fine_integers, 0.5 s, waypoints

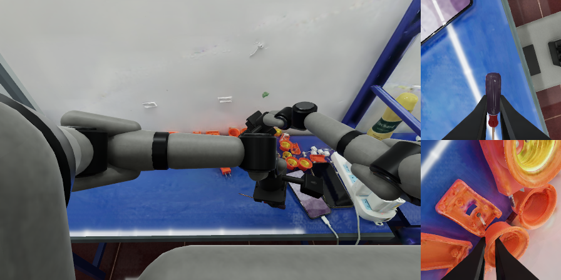R 635 -94 22, 33 32 -89, 64 62 46, 9. L 326 -108 82, -9 -29 -95, -94 33 -1, 12. Base. Camera 66 60 586, 69 0 -72, 0 -100 0
63504,-9369,2221,11206,26595,6528,938,32640,-10768,8219,16690,-23549,2655,1248,0,0,0

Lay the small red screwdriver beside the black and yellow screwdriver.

63095,-9732,3797,11084,26617,6510,0,36137,-4785,8933,16418,-23721,2541,688,0,0,0
